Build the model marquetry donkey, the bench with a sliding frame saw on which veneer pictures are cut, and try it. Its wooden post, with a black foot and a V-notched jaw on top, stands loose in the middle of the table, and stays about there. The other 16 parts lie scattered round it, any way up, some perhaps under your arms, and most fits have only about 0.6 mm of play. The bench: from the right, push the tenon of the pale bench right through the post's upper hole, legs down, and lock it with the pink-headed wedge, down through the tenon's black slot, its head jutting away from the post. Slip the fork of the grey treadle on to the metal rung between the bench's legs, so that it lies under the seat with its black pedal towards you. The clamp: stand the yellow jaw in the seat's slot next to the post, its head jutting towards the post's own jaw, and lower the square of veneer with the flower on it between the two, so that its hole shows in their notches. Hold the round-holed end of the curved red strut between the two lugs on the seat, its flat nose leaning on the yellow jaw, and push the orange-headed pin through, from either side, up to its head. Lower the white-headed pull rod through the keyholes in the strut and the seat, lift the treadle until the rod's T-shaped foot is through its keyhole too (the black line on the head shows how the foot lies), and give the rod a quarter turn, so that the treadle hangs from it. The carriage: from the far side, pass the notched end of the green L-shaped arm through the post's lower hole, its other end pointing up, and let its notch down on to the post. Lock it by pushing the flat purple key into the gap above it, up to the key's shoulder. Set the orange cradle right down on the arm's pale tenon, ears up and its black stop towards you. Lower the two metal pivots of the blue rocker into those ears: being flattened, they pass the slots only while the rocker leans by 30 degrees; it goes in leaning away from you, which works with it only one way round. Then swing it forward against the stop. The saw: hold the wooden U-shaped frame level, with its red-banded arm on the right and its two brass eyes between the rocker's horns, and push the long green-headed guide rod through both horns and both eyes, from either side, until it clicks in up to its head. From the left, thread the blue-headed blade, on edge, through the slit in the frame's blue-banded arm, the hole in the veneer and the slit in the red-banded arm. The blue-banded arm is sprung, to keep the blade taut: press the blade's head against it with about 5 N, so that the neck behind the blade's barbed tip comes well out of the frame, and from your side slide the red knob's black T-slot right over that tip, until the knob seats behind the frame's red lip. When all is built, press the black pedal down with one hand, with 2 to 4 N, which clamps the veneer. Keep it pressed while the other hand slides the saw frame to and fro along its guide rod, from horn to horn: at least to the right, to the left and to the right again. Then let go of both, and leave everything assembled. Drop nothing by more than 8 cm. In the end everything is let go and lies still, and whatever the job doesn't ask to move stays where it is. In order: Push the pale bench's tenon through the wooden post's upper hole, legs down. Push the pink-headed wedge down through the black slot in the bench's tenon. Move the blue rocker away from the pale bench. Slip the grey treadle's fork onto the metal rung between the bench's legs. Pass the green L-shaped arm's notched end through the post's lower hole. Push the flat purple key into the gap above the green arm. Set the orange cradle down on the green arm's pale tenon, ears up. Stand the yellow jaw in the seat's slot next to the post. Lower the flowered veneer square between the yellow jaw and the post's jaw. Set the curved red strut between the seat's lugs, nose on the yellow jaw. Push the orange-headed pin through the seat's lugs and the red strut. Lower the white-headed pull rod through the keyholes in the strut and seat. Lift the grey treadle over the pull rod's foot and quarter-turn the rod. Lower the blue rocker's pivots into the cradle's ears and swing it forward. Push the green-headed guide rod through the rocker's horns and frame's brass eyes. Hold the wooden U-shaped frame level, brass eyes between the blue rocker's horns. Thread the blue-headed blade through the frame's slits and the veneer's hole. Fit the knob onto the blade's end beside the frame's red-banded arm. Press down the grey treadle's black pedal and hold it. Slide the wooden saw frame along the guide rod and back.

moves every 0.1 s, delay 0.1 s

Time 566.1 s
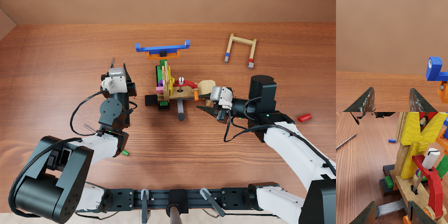C572 R523658309411536528525487596033 L457649339491500600599505509035

R488516484493507491500 L484494485501507498500
R484518481493508490500 L480497483500508498500
R478520474492508489500 L472495478500507498500
R488516485494508492500 L485493485502507497500
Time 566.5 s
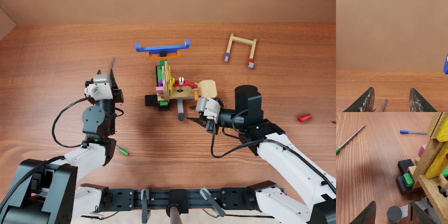C572 R514663299415546525524491597033 L445648333492501600600506508035

R487514488494511493500 L488495484501509498500
R482513485495512493500 L484498481500509498500
R475511479495512493500 L477497475500508498500
R487508490496512494500 L489496482501508498500
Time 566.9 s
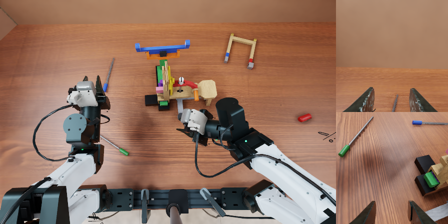C572 R505666291419553525525493596033 L436648327493502600600505506035

R486506494496515495500 L492498481500510498500
R480504493496515496500 L488502478499510498500
R471501489496515497500 L482501472499509498500
R482499499498515498500 L493500480500509498500
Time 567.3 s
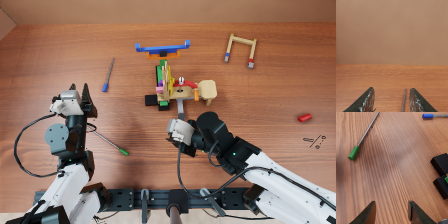C572 R497669284424559526531497595033 L427648320495504600600505505035

R477494507499515498500 L495500480500511498500
R469490511499515499500 L489503477498511498500
R459489508498513499500 L483504472498510499500
R459494508498513499500 L486501472499512500500
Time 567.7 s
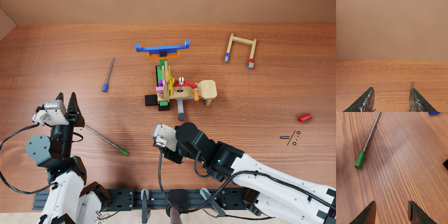C572 R487669282428563530537499593033 L419648313496505600600504503035

R459498510498513498500 L488501472499513500500
R460501510498512498500 L489499472499513500500
R460503510498511498500 L493496475500513501500
R459505509498510498500 L495492478502513502500
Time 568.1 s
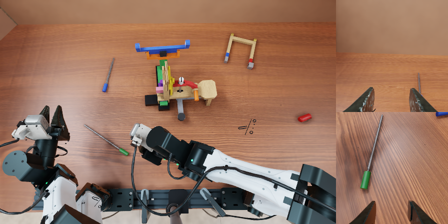C572 R473671282433567531543501590033 L410651303500508600600500500035

R459508508498510498500 L496489480503512502500
R460511506499509498500 L500490487502510502500
R464512505500509498500 L504490495502509503500
R469511505500508499500 L505491499502507503500
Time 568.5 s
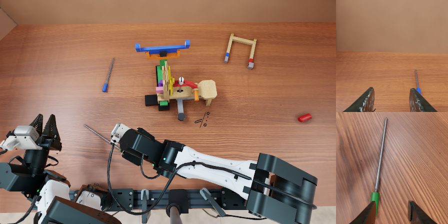C572 R460676282437571532547502588033 L409650298506507600600500494035

R475509505501507499500 L502492499502505503500
R484503506501506500500 L500492499501503503500
R486502505501506500500 L499493499501502503500
R486502504502505500500 L499493500501502503500
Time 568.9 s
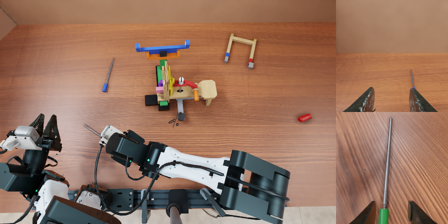C572 R454680282440573532550503587033 L410649298509507599600501491035

R485504503502505500500 L500495500
R488505503502504500500 L500497500
R490504504502504500500
R490502505502504500500
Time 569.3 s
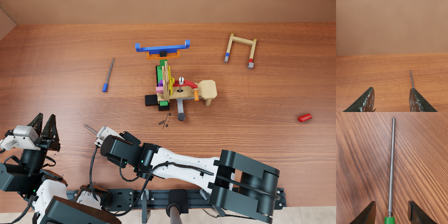C572 R451682281441574533551502586033 L410648298511506599599502489035

R488501504502504500500
R488502503502504500500
R491501503502504500500
R495500504502504500500
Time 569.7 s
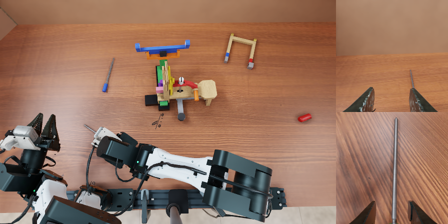C572 R449683281442574533551502586033 L410648298511506599599503489035

R496498505502503500500
R496497505502503501500
R496497505502503501500
R496498505502503501500
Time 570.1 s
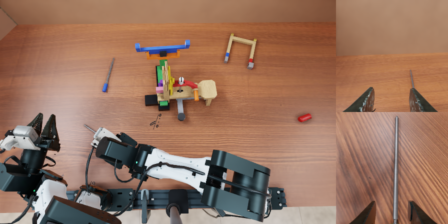C572 R448683281442574533552502585033 L410648298511506599599503489035

R496498505502503501500
R498499503
R499499501
hold
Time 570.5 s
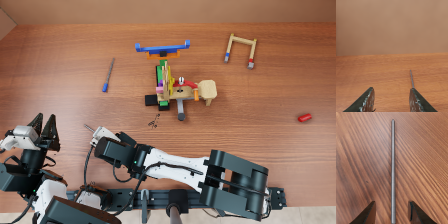C572 R448683282443574536554501584033 L410648298511506599599503489035

hold
hold
hold
hold
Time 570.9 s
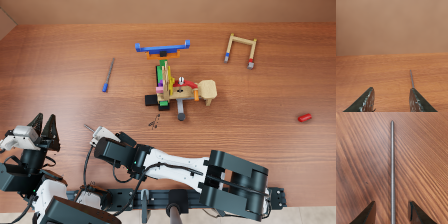C572 R448683282442573536554501584033 L410648298511506599599503489035

R497506502
R494512505
R493517506
R494519507
R494516508
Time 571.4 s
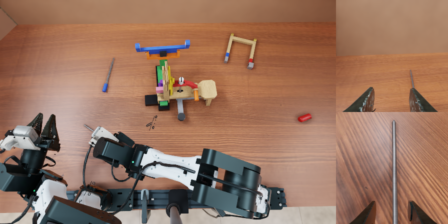C572 R445688283442573537554501584033 L410648298511506599599503489035

R494513507
R495511507
R497509507
R498509507
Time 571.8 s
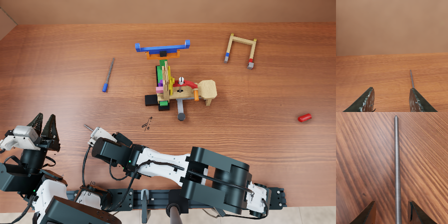C572 R443692284442573537554501584033 L410648298511506599599503489035

R499506506
R499506507
R499506507
R499507507
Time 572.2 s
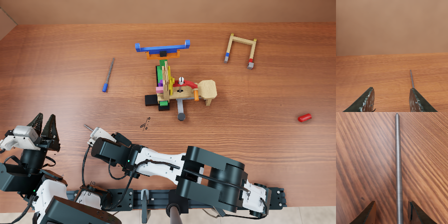C572 R442693284442573537554501584033 L410648298511506599599503489035

R500505506
R501504505
R501501505
R502501505
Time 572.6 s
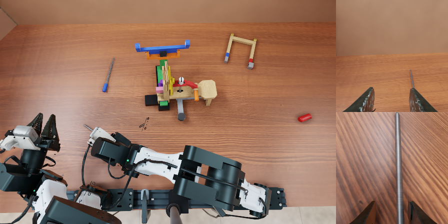C572 R441694285442573537555501584033 L410648298511506599599503489035

R502501505
R502502505
R501501504
R501501501
hold
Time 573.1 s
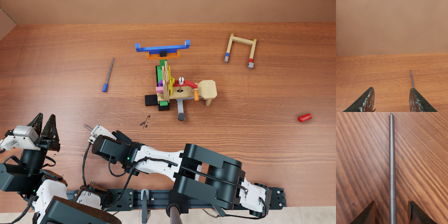C572 R442695287443573537555501584033 L410648298511506599599503489035

hold
R500501499500499500466
R500501500500500500466
R501501500500500500490
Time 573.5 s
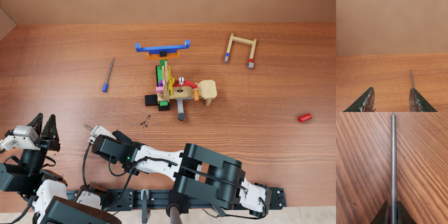C572 R442695286442573536554501584006 L410648298511506599599503489035

R501501500500500499494
R501501500500500499494
R501500500500500500494
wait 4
R501489500
R501477500
R502463505497504502494
R503450509495508505494
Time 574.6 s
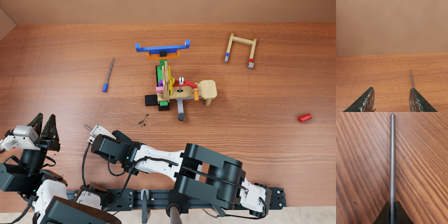C572 R443693286445576535554500584006 L410648298511506599599503489035

R498452511496508508494
R494448515494513513494
R496448517491516515494
R500448520489520516494
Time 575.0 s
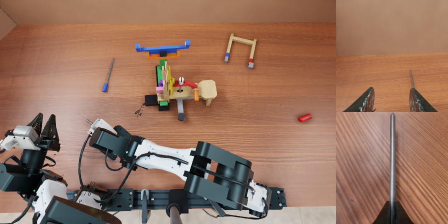C572 R445687290447577535562507578006 L410648298511506599599503489035

R501447522488521517494
R500446522488522518494 L507493503500504504500
R500447521487522518494 L514486506500509509500
R500448520487522518494 L522478508501514516500
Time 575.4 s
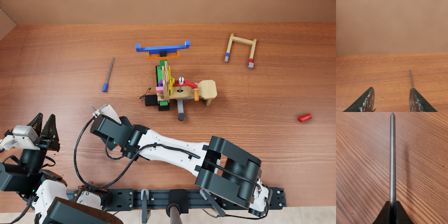C572 R448679297448576537576523561006 L410647299512507599599502488035

R500448520487522518494 L529474509503518520500
R501447520487522517494 L534472508504519523500
R501446520488522517494 L535472508505520524500
R502445521488523518494 L535471508506520525500
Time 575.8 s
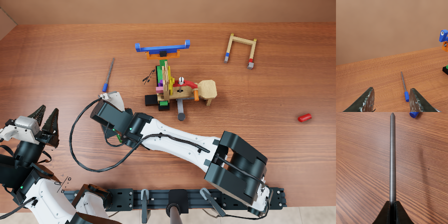C572 R450672304449577538584538538006 L419639302526511596595516472035

R503446520488523518494 L534471508507521526500
R504446520488522518494 L535471506508521525500
R504446520489522518494 L535471505509521526500
R504445520489522518494 L535472504509521525500
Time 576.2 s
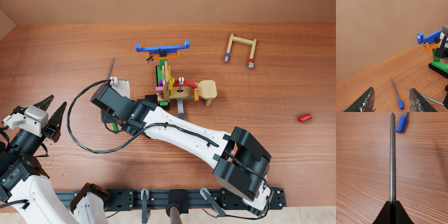C572 R453664311449577539586550513006 L429629304542517589583533455035

R505445519489522518494 L534473505509521524500
R505446519489522518494 L532474505509520524500
R506448519488522517494 L531476506508519523500
R506450519488522516494 L530480507508519522500
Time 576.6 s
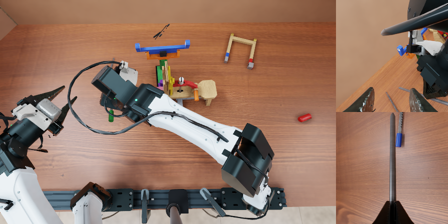C572 R456654317450576541579559487006 L441619305556523579563550440035

R505453519488522516494 L530483509507518521500
R505461519487522515494 L525495513505513515500
R505470519486522513494 L520504516503508510500
R502483513489516510494 L511509512499504503500
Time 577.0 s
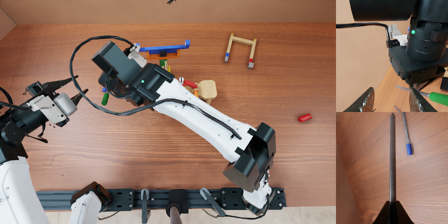C572 R459640324449575543565566463006 L450613308563528572540568438035

R502485511491514509494 L506511506495501498500
R503485509491513508494 L503511503494500496500
R504483510492513508494 L503511502494501496500
R503485509494511507494 L504511502495501496500
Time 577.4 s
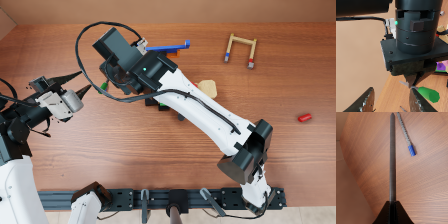C572 R461637327450575543555566449006 L451613309562530572539569438035

R503487506495509506494 L504510502495502496500
R502490505495508505494 L503510501495501496500
R503490505495508505494 L502508500496501497500
R503490505496508505494 L502505499498501498500
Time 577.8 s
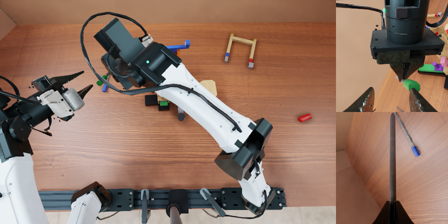C572 R462635329450575543548565441006 L451615310564531571540566436035

R504490505496507505494 L502502499
R503490505496507504494 L501501499
R502492504497505503494
R500494502499504503494
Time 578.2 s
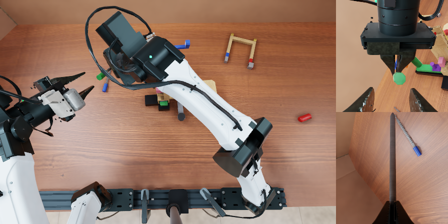C572 R464632331451575544542564436006 L452616310564531570540565435035

R500496500499502502494
R500497500
R500497500
R500497500
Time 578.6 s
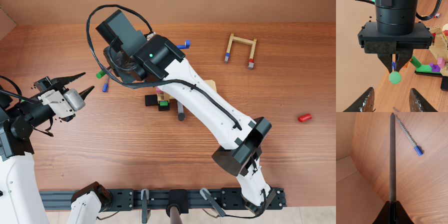C572 R463632331451575543541564435006 L452616310564531570540564435035

R500497500
R500497500
R500497500
R500497500
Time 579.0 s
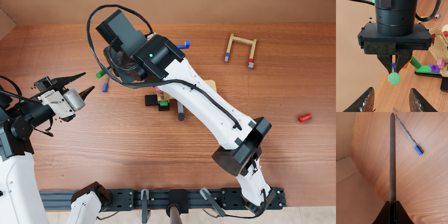C572 R463632331450575544540564434006 L452616310565531570540564435035

R500498500
hold
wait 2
L504503506
L508506511
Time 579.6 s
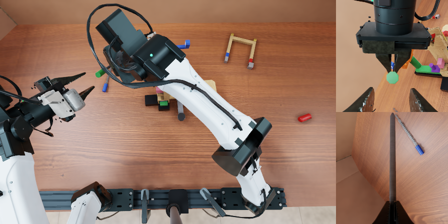C572 R463632331450575544540565435006 L452615310565530570539566436035

L507507510
L506509510496497499500
L504508511496497499500
L504508511496497499500
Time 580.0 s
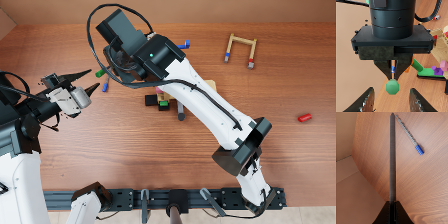C572 R463632331450575544540564435006 L456617313567529569537567436035

L502508510496496499500
L502507509497496500500
L502507509497496500500
L502506509497496500500
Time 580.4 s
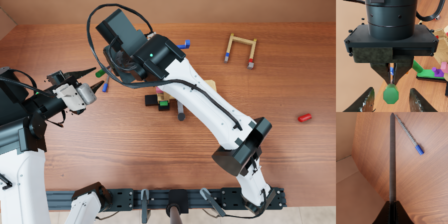C572 R463632331450575544540564435006 L457618315566529569538566435035

L501506509497496500500
L499505507498497500500
L498504505498497500500
L498503504498497500500
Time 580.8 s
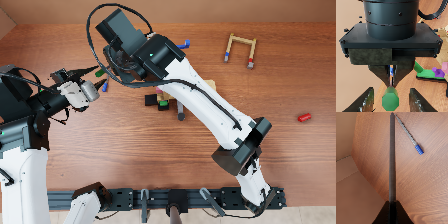C572 R463632331450575544540564435006 L458620316566530569538565435035

L498502504499497500500
L499502504499497500500
L499502503499497500500
L499502502
